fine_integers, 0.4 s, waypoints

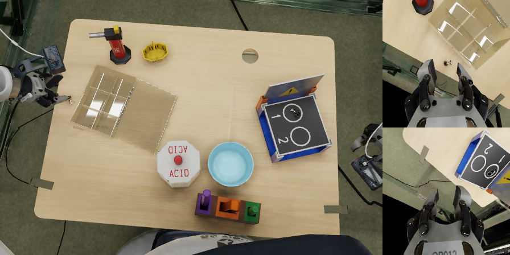R 357 -328 171, -7 23 -97, 75 66 10, 36. L 489 430 71, 29 -49 -82, -86 -51 0, 49. Camera 125 50 1030, 29 2 -96, 8 -100 0
35724,-32824,17139,-12068,-27123,-2642,3557,48926,42965,7096,23840,-13486,7535,4948

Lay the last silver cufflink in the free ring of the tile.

35699,-32800,17130,-12047,-27117,-2656,3640,48753,43179,1636,22970,-14769,7112,4980
